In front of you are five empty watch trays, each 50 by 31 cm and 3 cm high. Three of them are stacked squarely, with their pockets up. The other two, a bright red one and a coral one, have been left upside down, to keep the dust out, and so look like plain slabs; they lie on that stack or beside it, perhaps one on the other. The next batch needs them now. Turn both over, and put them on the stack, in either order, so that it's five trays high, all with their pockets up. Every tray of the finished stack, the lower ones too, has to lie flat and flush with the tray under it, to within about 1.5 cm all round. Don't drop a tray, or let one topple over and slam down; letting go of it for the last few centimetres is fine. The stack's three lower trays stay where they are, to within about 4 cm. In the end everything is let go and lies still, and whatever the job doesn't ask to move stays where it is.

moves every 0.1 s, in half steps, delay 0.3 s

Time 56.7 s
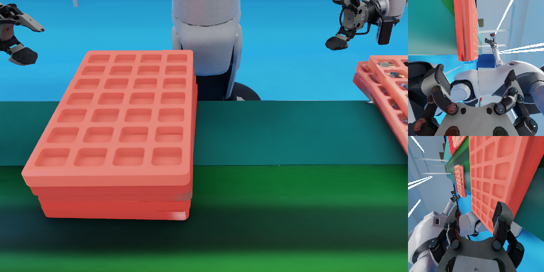C540 R414581421584548475450587499079e368531512 L587594479415511449487401500120e613535563

hold
hold
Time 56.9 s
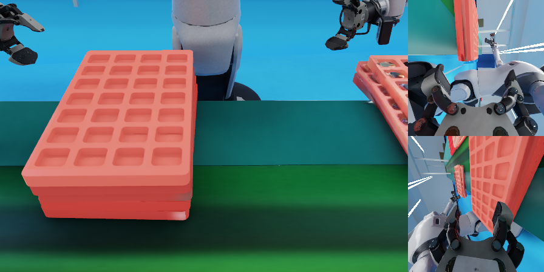C540 R414581421584548475450587499079e368531512 L587594479415511449487401500120e613535563

done
